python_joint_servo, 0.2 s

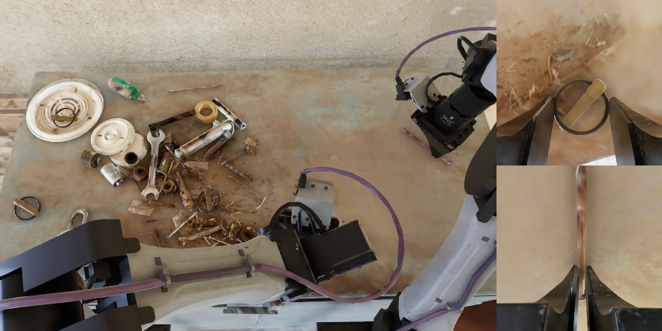R joints -23 124 93 -56 -6 -66, 366 -404 15, 8 9 -99, 68 -73 -1, 6. L joints -72 103 58 -22 -25 -55, 158 -108 20, 52 -21 -83, -23 -97 10, 48. Camera 6 -6 692, 44 -1 -90, -1 -100 0
right.servo_j([-0.409, 2.169, 1.621, -0.982, -0.112, -1.155])
right.gripper.move(0.006)
left.servo_j([-1.258, 1.790, 1.010, -0.380, -0.440, -0.960])
left.gripper.move(0.048)

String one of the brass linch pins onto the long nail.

right.servo_j([-0.405, 2.083, 1.717, -1.155, -0.142, -1.166])
right.gripper.move(0.000)
left.servo_j([-1.246, 1.604, 0.989, -0.475, -0.445, -0.937])
left.gripper.move(0.030)
